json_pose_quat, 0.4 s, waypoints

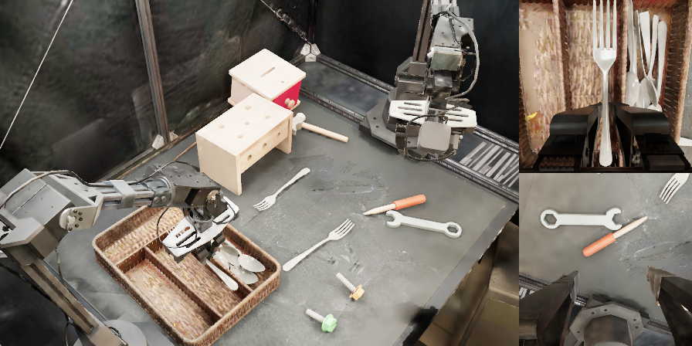R -169 -171 223, 1 -1 -100, 86 51 0, 59. L 47 212 74, 13 -6 -99, -4 -100 5, 7. Camera -464 611 917, 49 -53 -69, -74 -67 0
{"right": {"position": [-0.169, -0.171, 0.223], "rotation": [0.006, 0.496, 0.869, -0.003], "gripper": 0.059}, "left": {"position": [0.047, 0.212, 0.074], "rotation": [0.026, 0.997, -0.018, 0.067], "gripper": 0.007}}

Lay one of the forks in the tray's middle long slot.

{"left": {"position": [0.049, 0.226, 0.038], "rotation": [-0.005, 0.998, -0.018, 0.067], "gripper": 0.000}}
